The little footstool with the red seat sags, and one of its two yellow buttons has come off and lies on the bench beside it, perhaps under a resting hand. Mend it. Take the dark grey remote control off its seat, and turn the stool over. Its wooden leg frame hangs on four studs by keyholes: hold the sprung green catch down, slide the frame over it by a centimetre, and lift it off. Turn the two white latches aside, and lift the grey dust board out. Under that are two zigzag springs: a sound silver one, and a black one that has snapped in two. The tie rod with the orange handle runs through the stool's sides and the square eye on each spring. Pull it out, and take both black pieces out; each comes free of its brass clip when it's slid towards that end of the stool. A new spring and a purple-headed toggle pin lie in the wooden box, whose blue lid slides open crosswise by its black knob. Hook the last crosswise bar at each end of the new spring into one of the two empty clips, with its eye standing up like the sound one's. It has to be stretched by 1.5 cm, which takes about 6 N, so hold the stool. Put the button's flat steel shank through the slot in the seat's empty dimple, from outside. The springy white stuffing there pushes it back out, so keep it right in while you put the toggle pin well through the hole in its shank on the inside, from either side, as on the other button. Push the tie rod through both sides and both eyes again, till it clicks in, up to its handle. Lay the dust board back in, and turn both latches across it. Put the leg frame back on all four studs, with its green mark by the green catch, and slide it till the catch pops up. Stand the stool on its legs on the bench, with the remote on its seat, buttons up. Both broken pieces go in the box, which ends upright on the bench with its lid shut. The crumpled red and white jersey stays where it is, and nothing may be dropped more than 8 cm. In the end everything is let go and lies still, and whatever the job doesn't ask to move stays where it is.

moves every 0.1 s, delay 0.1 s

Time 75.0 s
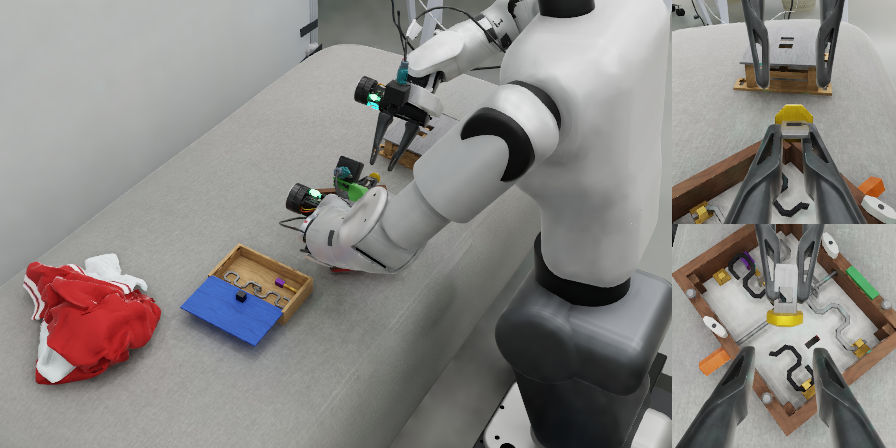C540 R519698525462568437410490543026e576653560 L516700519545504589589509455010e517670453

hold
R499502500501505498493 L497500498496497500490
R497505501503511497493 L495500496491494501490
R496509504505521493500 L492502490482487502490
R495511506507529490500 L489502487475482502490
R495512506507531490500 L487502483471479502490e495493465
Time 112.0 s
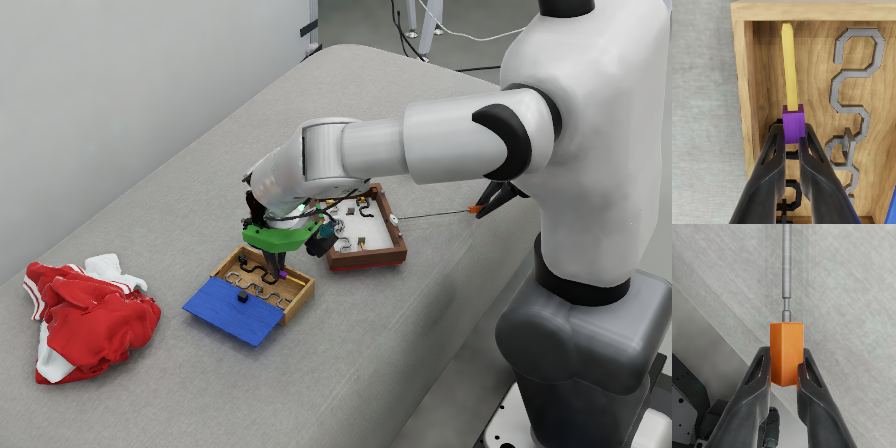C540 R558723529440580493475490596012e607660553 L483716485506600500451503413007e502647458

L514482520511459505493
L520489520510456503493
L521493519509455501493
L521494519505450499493
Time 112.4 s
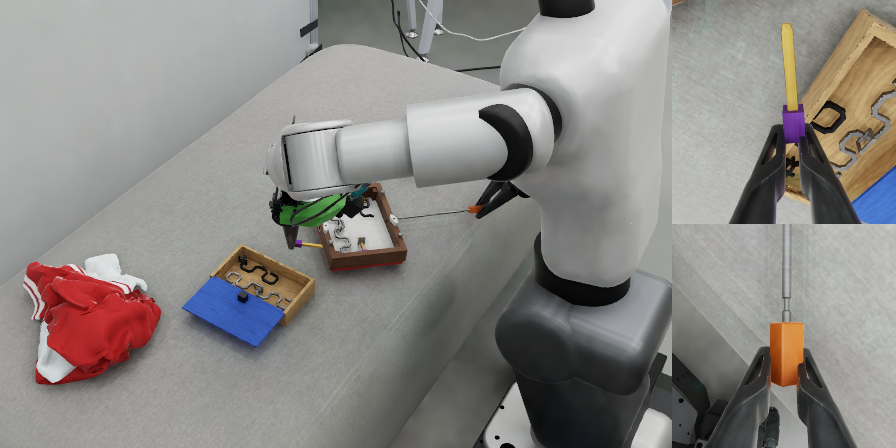C540 R558723529440580493475490596012e607660553 L489709493496599515500515401007e499643451

L524496519503447495493
L523499516501452492493
L521501513499460491493
L521503514500462491493e505506515
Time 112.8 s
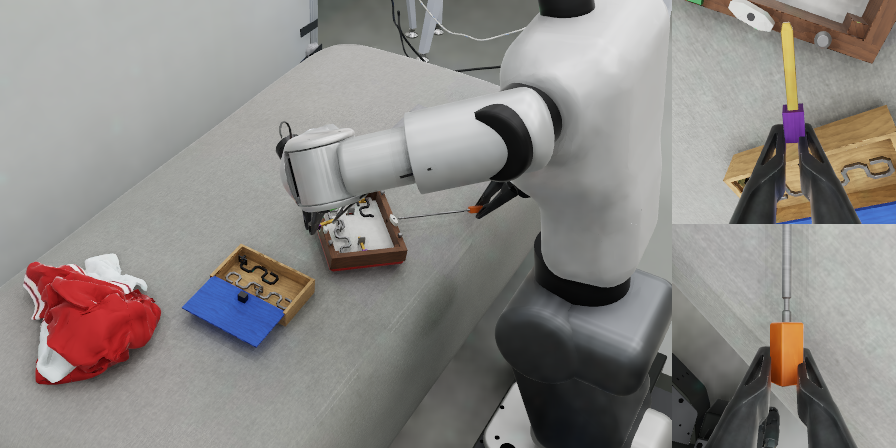C540 R558723529440580493475490596012e607660553 L496708499491598516557518420007e500647453

L519504518501460492493e507508516
L518505519500457494493
L522507520500454495493
L521507518500458496493
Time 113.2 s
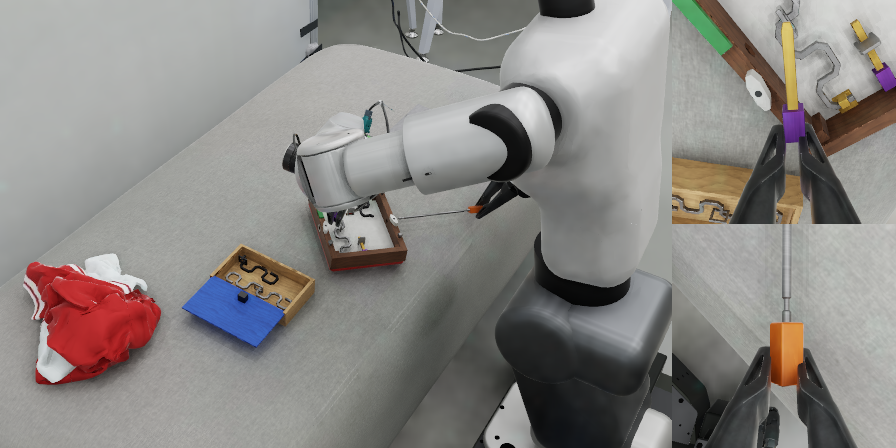C540 R558723529440580493475490596012e607660553 L503710506493599512592511464007e503651458

L520507517500461497493
L514505512499472498493
L509503508500484499493
L503501504500492500493
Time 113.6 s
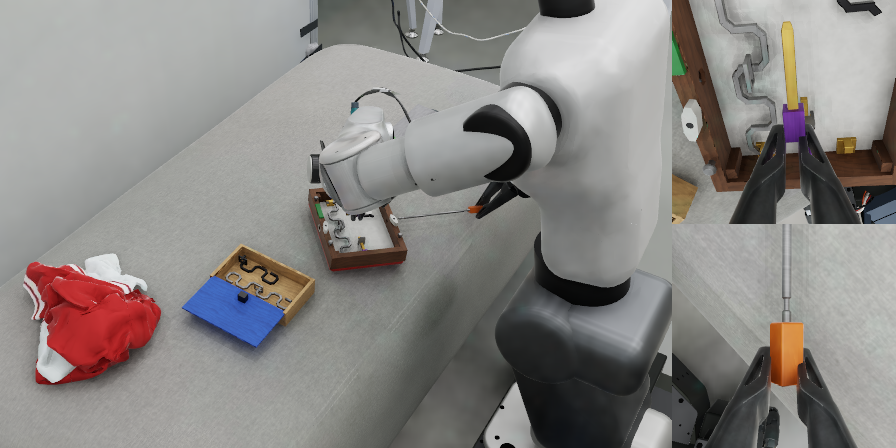C540 R558723529440580493475490596012e607660553 L511713513491599507598507520007e510658466

hold
hold
hold
L500504498500502499493
L501508496499504499493
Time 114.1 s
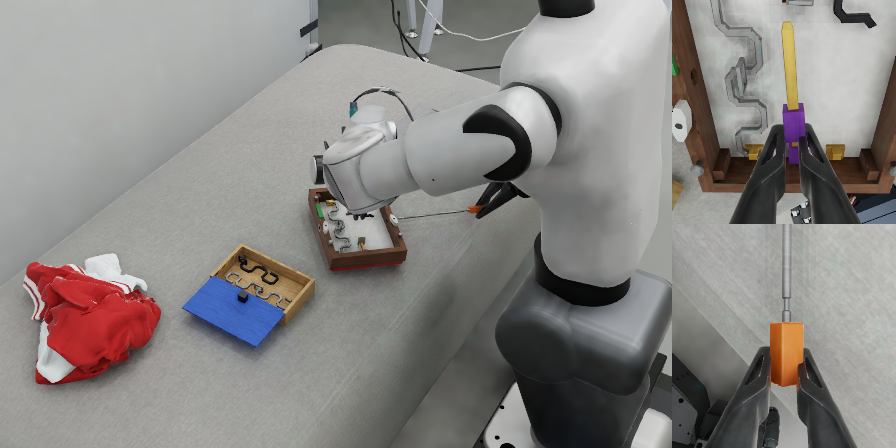C540 R558723529440580493475490596012e607660553 L512713513491599507597507524007e511658467

L501513494498504499493
L500515496498504500493
L500513498
L500510500
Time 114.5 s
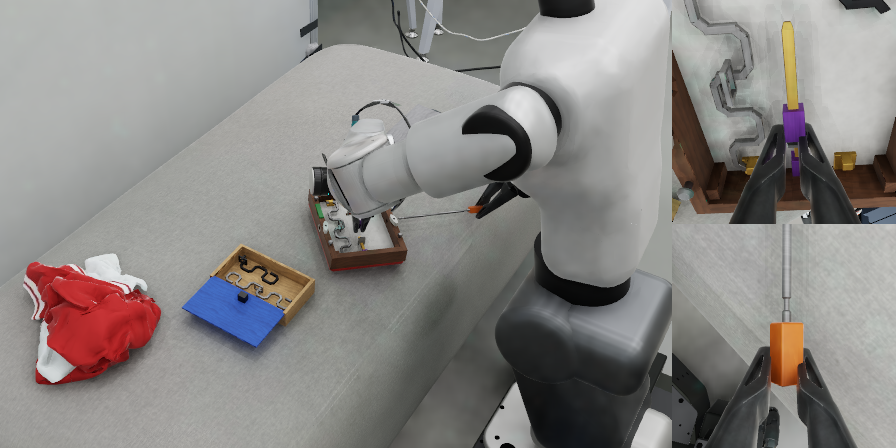C540 R558723529440580493475490596012e607660553 L512718512492600505598507518007e513660467

L500506500
hold
hold
hold
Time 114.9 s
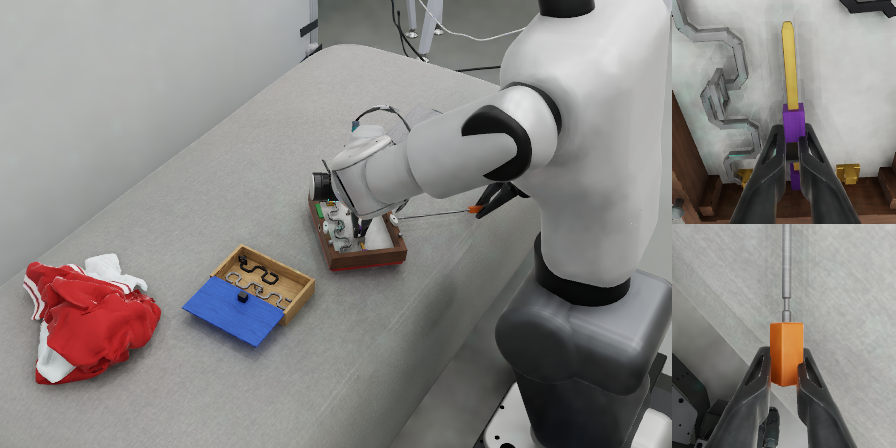C540 R558723529440580493475490596012e607660553 L512720512492600505598507518007e514661467

L500501500
L500503500
L500503500
L500502500
L499502501
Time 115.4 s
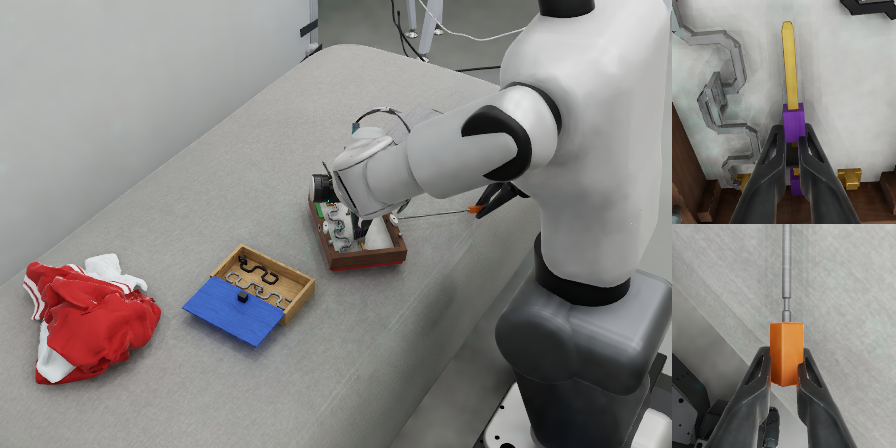C540 R558723529440580493475490596012e607660553 L512721512492600505598507518007e514661468

L500500500
L500500500
hold
hold
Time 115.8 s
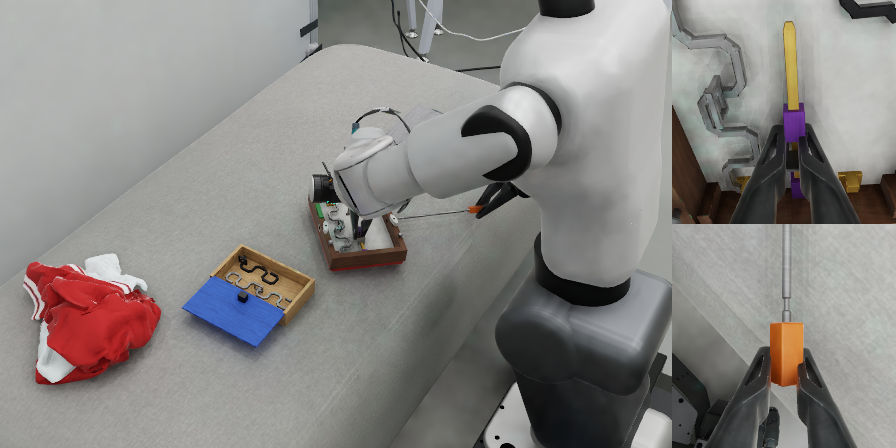C540 R558723529440580493475490596012e607660553 L512721512492600505598507518007e515661468

hold
hold
L500500501
L500500503
L499500503
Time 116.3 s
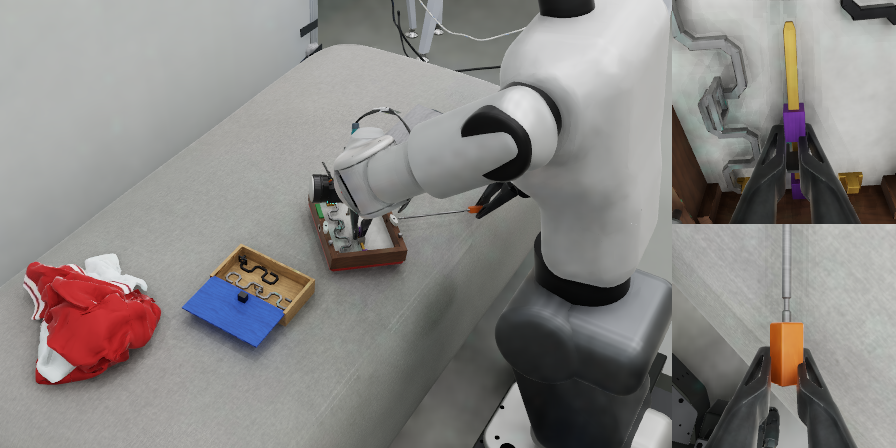C540 R558723529440580493475490596012e607660553 L512721512492600505598507518007e515661468

L500500500
L500500500
hold
hold
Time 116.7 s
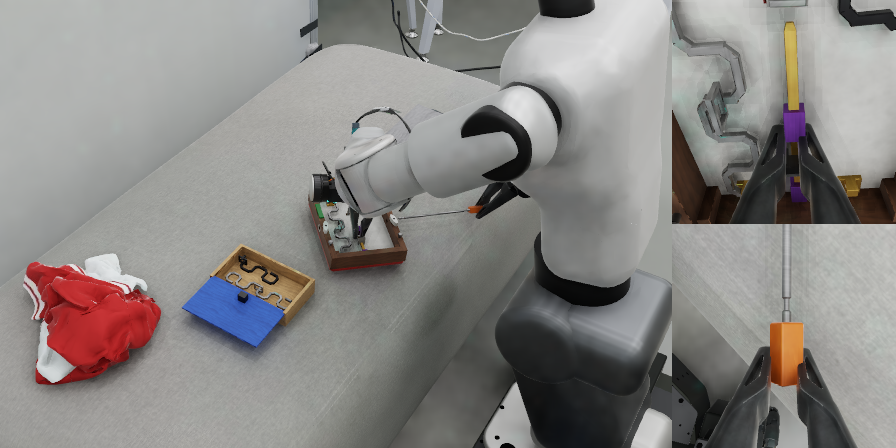C540 R558723529440580493475490596012e607660553 L512721512492600505598507518007e515661468

hold
hold
L500500501
L500499503501499500493
L500499503
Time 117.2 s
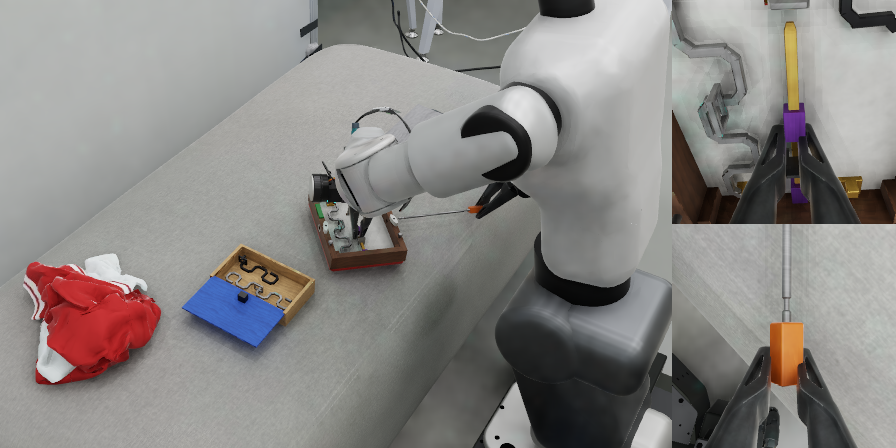C540 R558723529440580493475490596012e607660553 L512721513492600505598507518007e515661469

L500499502
L500499502
L499500503
L498499504
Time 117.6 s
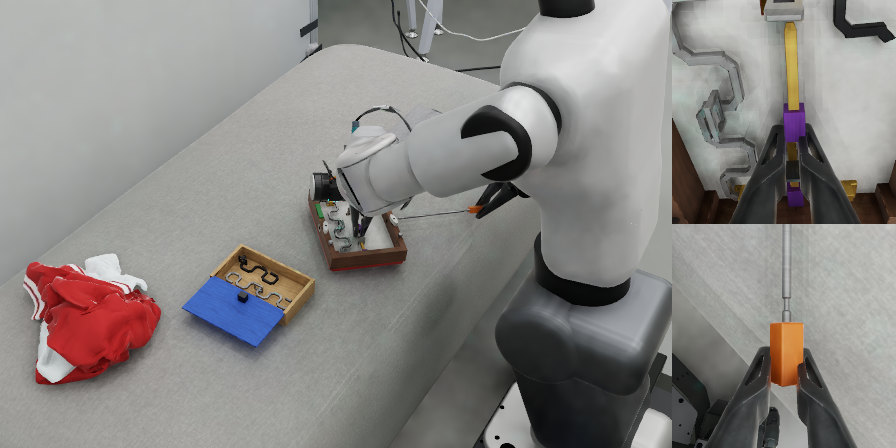C540 R558723529440580493475490596012e607660553 L512721513492600506598507518007e516661469

L499499503
L499499503
L499499504
L498499504501499500493
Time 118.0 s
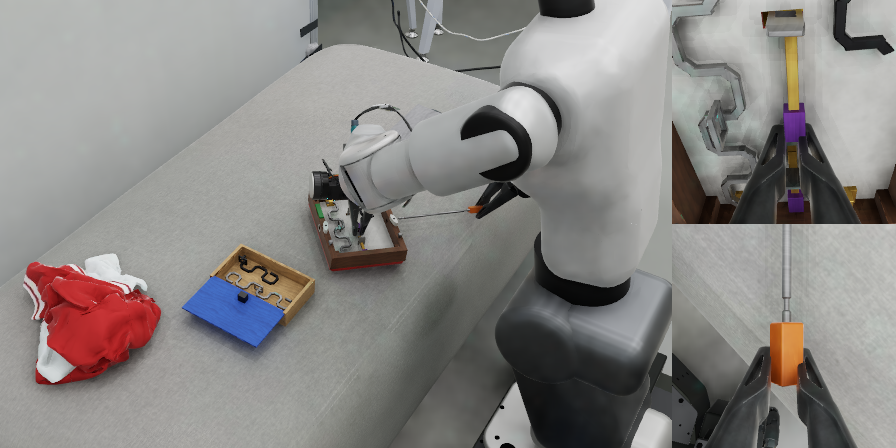C540 R558723529440580493475490596012e607660553 L511721514492600505598507519007e516661470

L499499503
L499499503502500500493
L499499504
L498500504502500501493
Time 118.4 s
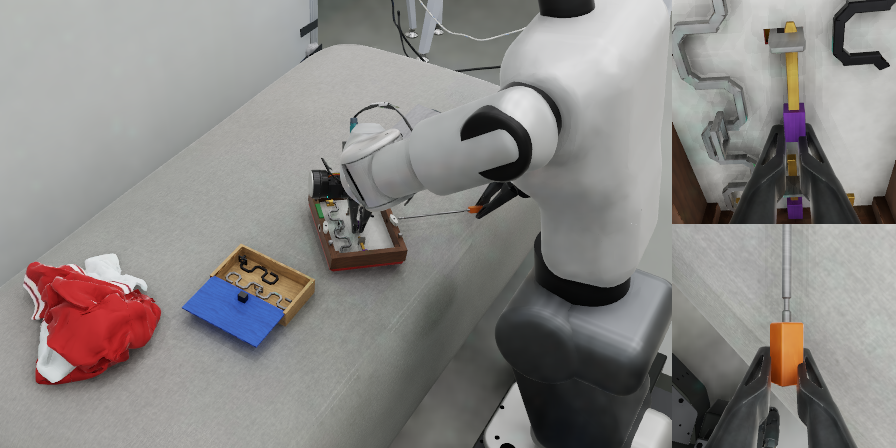C540 R558723529440580493475490596012e607660553 L511721516492599507598506519007e517661471

L499500504
L499500503502500501493
L499500503
L499500503502500500493
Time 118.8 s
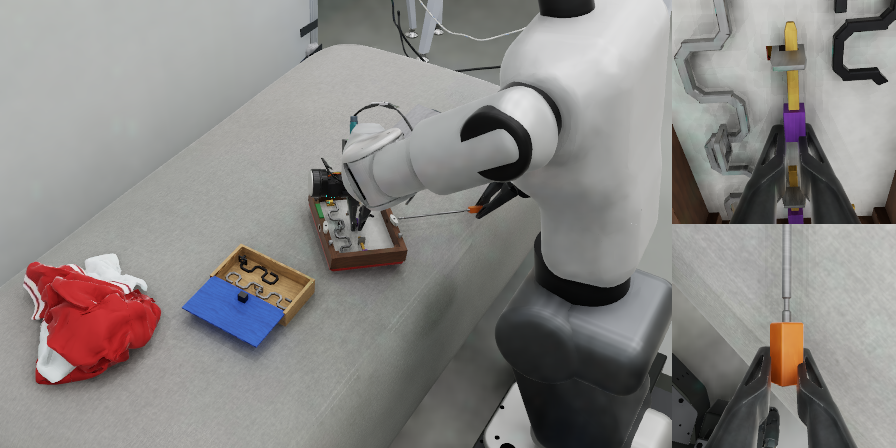C540 R558723529440580493475490596012e607660553 L511721517491599510598507519007e517661472

L499500504
L499500503501500501493
L499499503502500501493
L499499503
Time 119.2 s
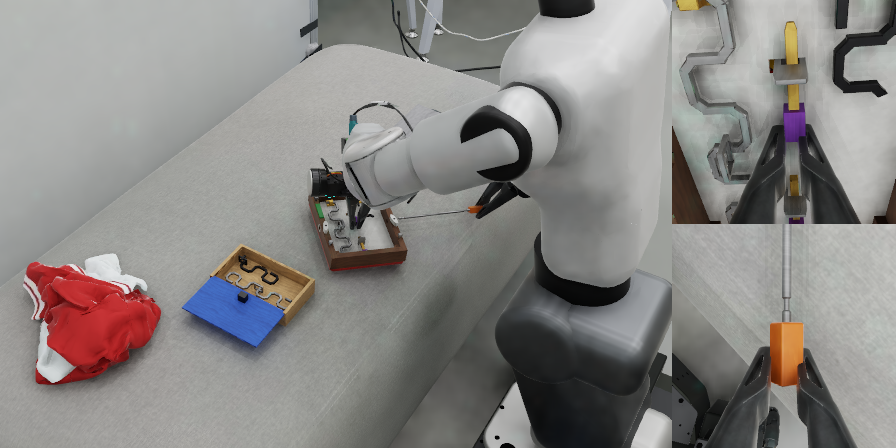C540 R558723529440580493475490596012e607660553 L511721518491599512598507519007e518661472

L498500503501500500493
L499500504502500500493
L499500503
hold
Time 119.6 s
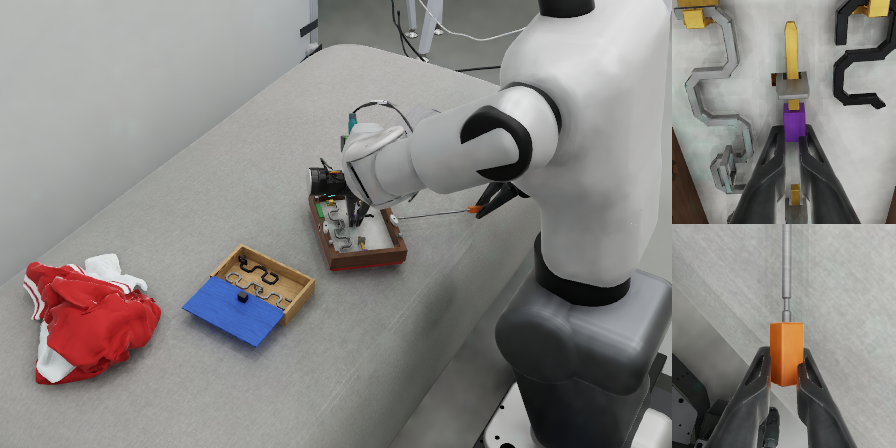C540 R558723529440580493475490596012e607660553 L510721519491599514598507519007e518661473

hold
hold
hold
L500499501500500501514
L500499500500500501506
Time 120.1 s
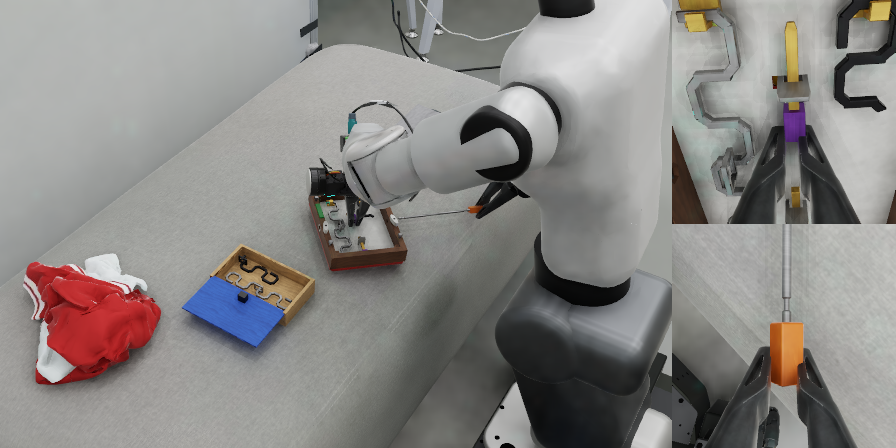C540 R558723529440580493475490596012e607660553 L510721520491598515598506519007e518661473

hold
hold
hold
hold
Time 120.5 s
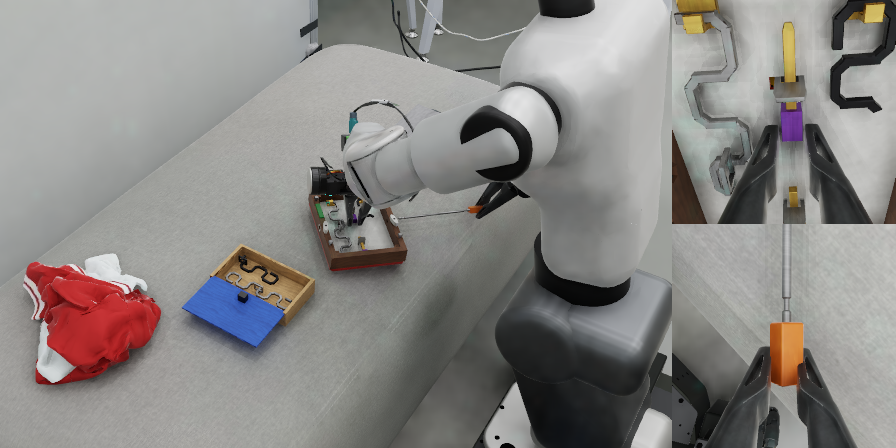C540 R558723529440580493475490596012e607660553 L510721520490598515598507519013e518661472

hold
L501492500501501500500
L502483500
L510481505516503503500
L519481510531507505500
L518489505525506503500
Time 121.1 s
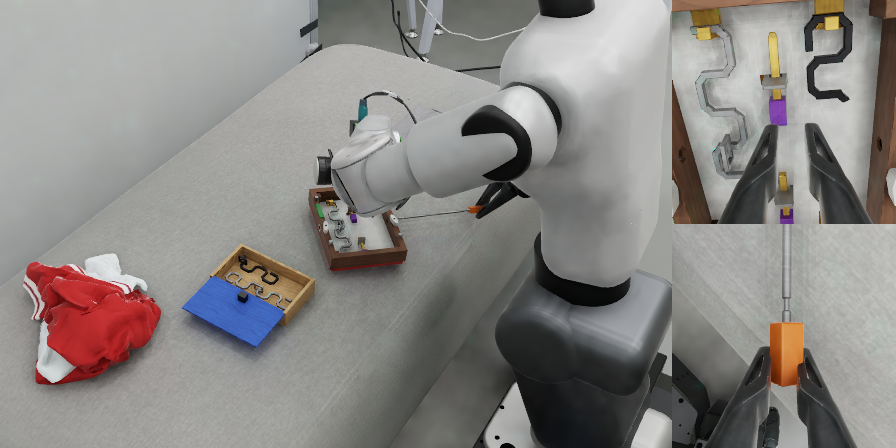C540 R558723529440580493475490596012e607660553 L513714522487594532598508516013e514661467

L512495502516504501500
L506498501508502501500
L502501499
hold
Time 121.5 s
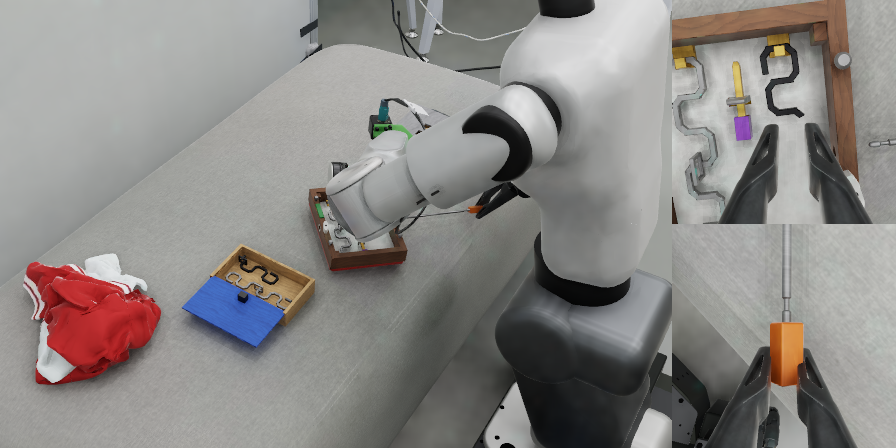C540 R558723529440580493475490596012e607660553 L517712523487585552599508513013e512663460

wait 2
L498504500502496499500
L495507500503492500500
L494510501504491500500
L494512502505491500500
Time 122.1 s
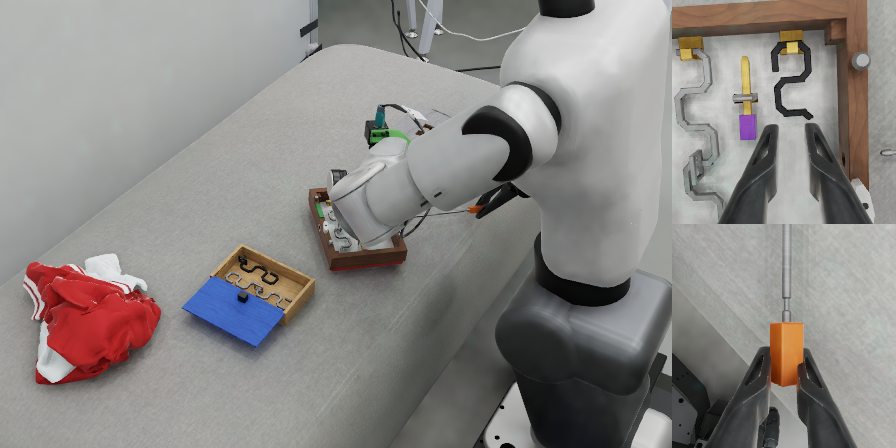C540 R558723529440580493475490596012e607660553 L516714523482583553598507521013e514665459

L496512502502494500500
L499510503
L500507503
L500507503
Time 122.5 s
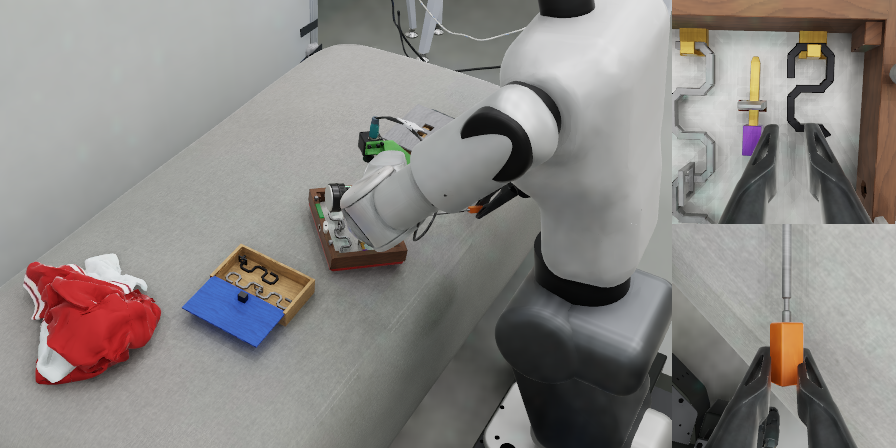C540 R558723529440580493475490596012e607660553 L514719524478581554596507527013e517667461

L500504502
hold
hold
hold
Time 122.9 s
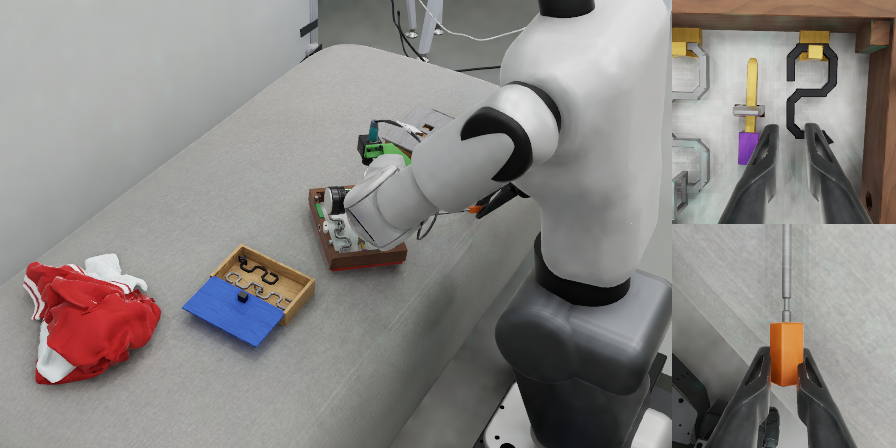C540 R558723529440580493475490596012e607660553 L514720524478581554596507527013e518667462

L501500502501500499495
L501500503501500499495
L500500503
L500500503
L500501502
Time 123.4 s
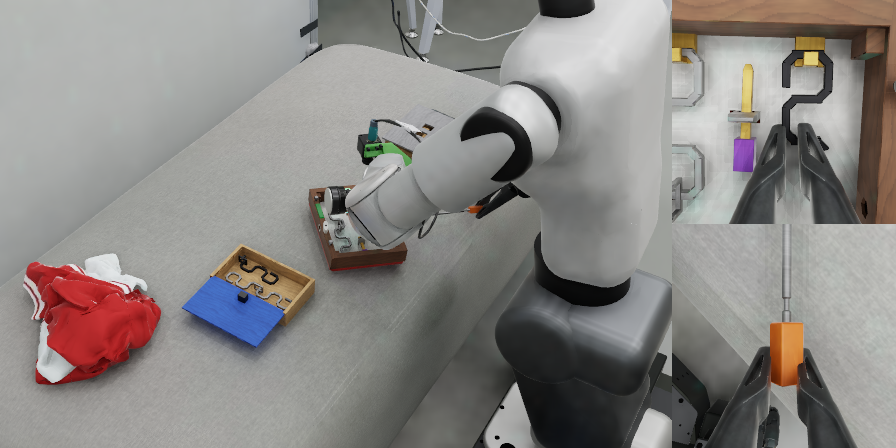C540 R558723529440580493475490596012e607660553 L514720525479581554596506527007e518668462

L499502501
hold
L500500500
hold
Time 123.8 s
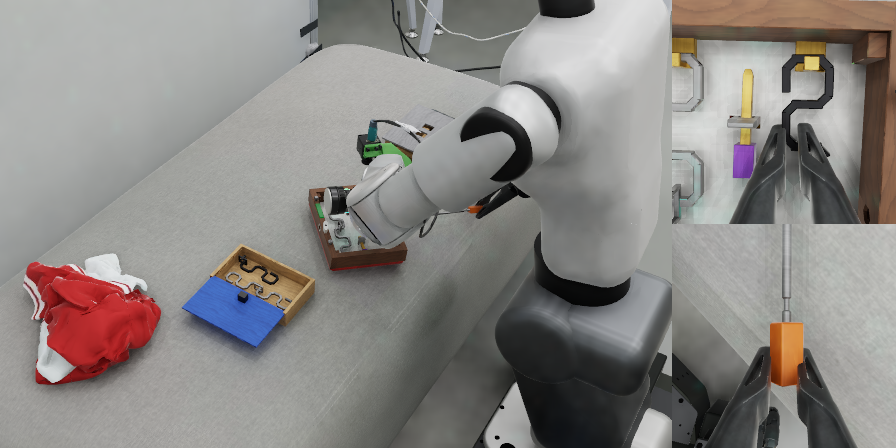C540 R558723529440580493475490596012e607660553 L514721525479581555596506527007e519668463

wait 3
L499499500
L498499500
L497499500
L497500500
L498501500
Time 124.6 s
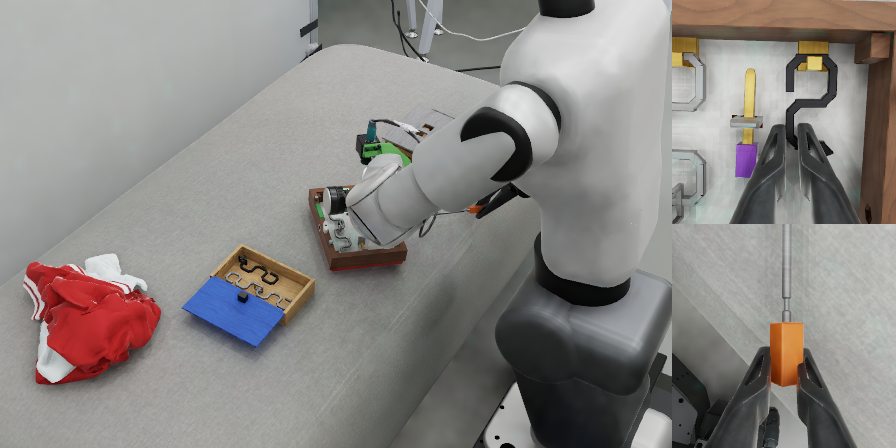C540 R558723529440580493475490596012e607660553 L513721525479581554596506527007e519668463

L499502501
L500502502
L501501501
L500500500
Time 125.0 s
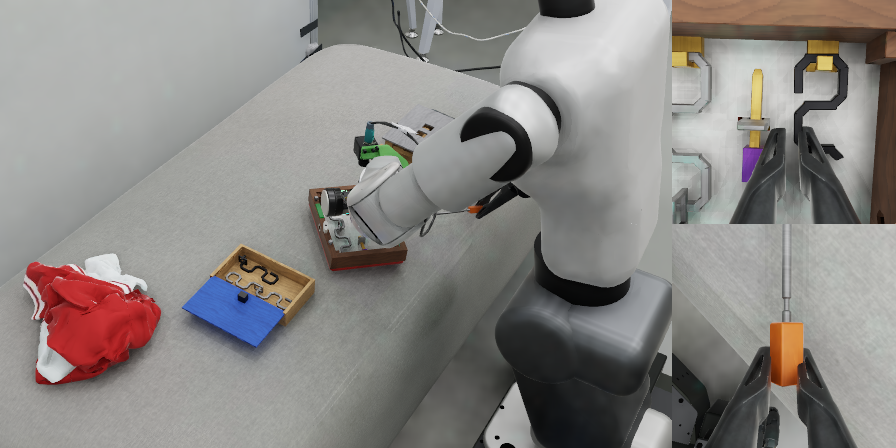C540 R558723529440580493475490596012e607660553 L513722525479581554596506528007e519668463

hold
L500499500
hold
hold
hold
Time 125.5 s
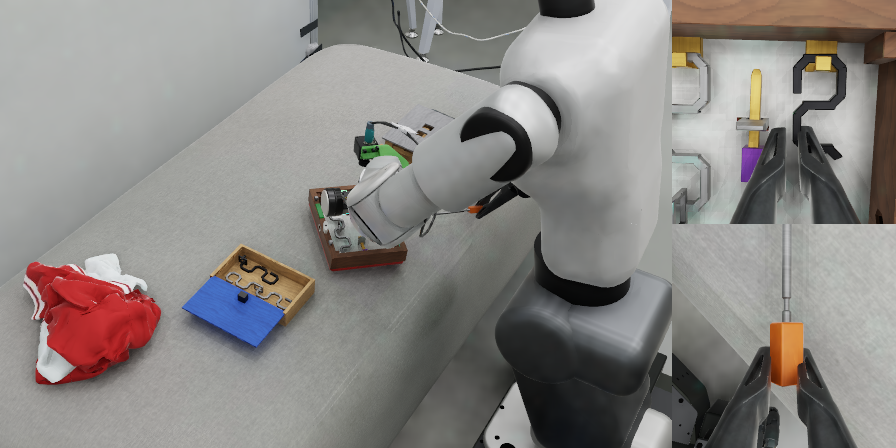C540 R558723529440580493475490596012e607660553 L513722525479581555596506527007e519668463

L500500500500500500493
L500499500500500500493
hold
hold
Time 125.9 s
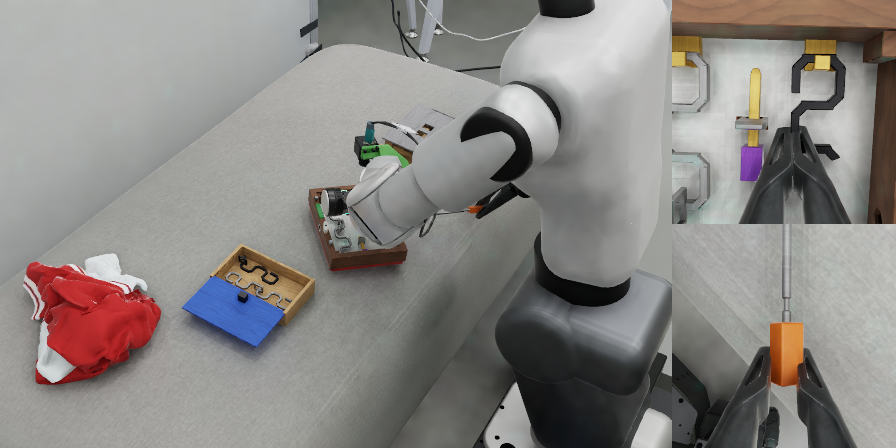C540 R558723529440580493475490596012e607660553 L513721525479581555596506527002e519668463

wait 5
L499500502500502500498
L499500503500504501498
L500500504
L500500504
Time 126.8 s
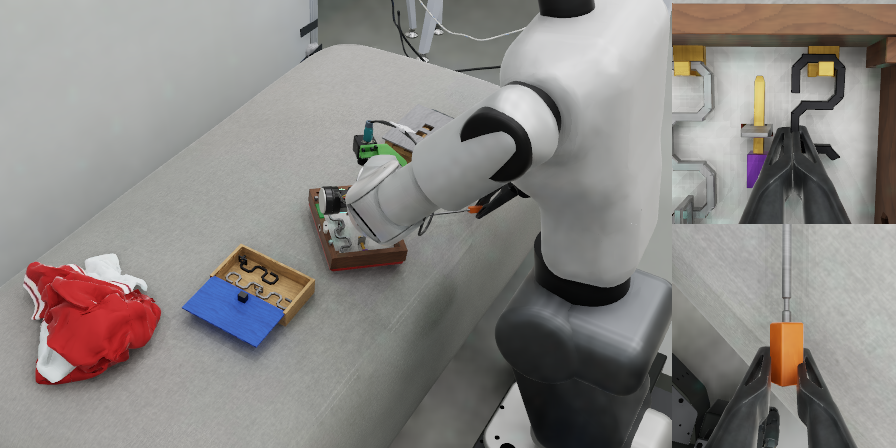C540 R558723529440580493475490596012e607660553 L512721526480581555597507525002e519667463

L501496503
L501493501
L501492500
L500492499
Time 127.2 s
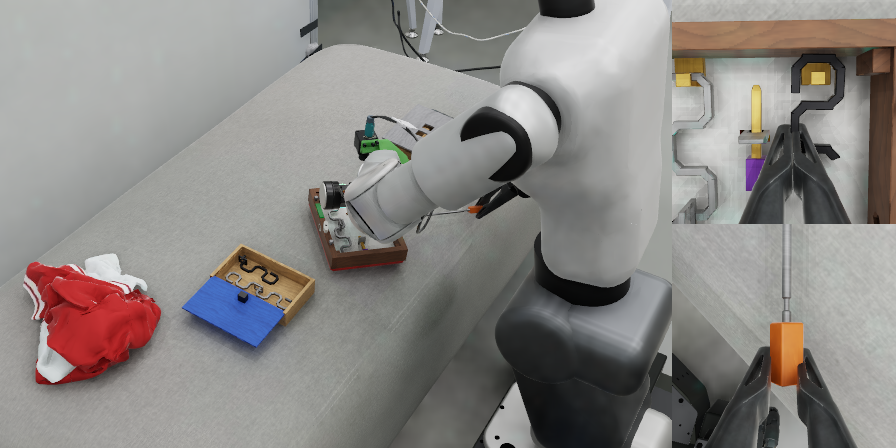C540 R558723529440580493475490596012e607660553 L513719527481581555597507524002e518667464

L500495499
hold
hold
hold
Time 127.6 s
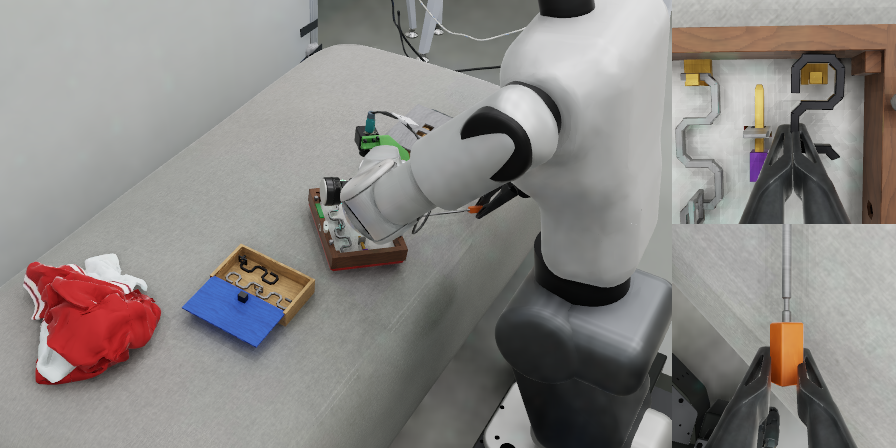C540 R558723529440580493475490596012e607660553 L513718526481581555597507524002e516666462

L500492499
L500485497500499500498
L489484481500490499498
L479486465501482498498
L472494453501478496498
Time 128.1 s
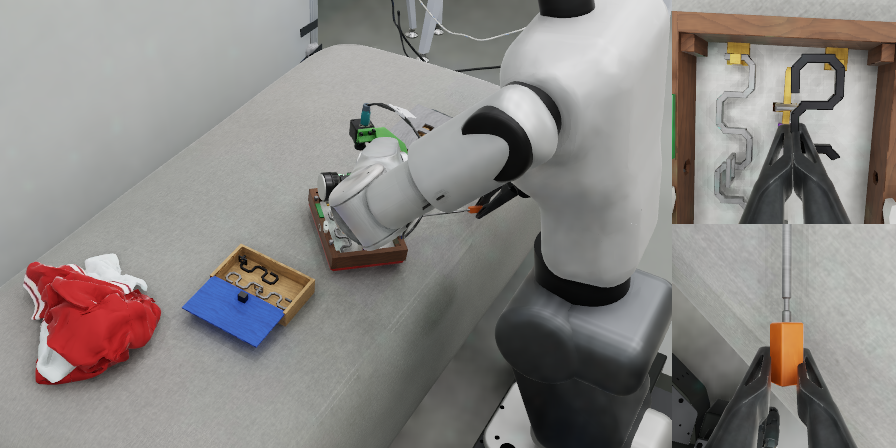C540 R558723529440580493475490596012e607660553 L509712521475581553594506534002e513665456

L469500448501475496498
L468501446501474496498e510507454
L468501446501474496498e515507457
L471503448501475496498
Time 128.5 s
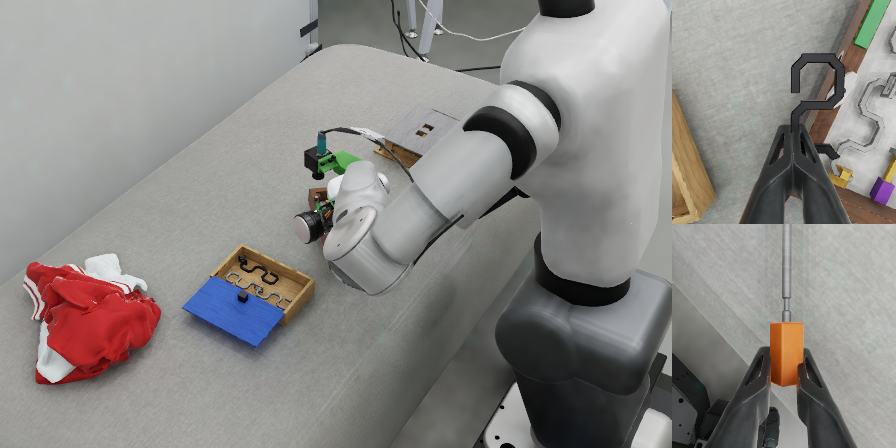C540 R558723529440580493475490596012e607660553 L496710499462581543575500566002e513666438

L473501453501477497498
L482501467500484498498
L489501480500490498498
L496501491500496499498
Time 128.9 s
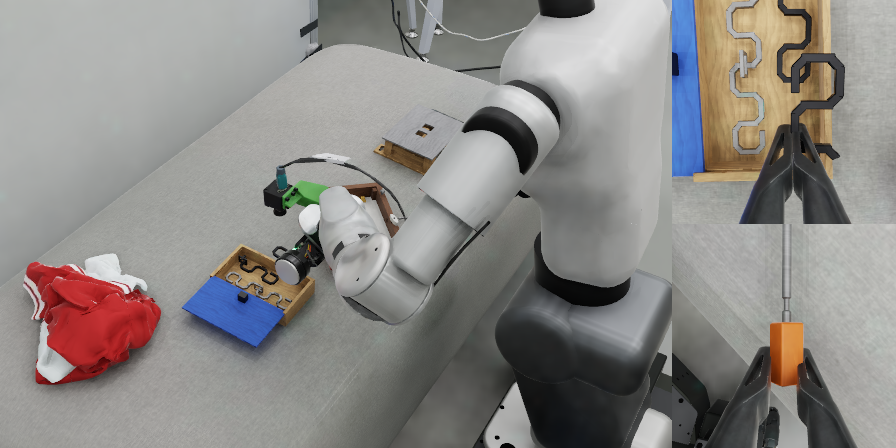C540 R558723529440580493475490596012e607660553 L486710483454583532553497585002e516665427

L500501497e506504499
Le506504500
L502502500
hold
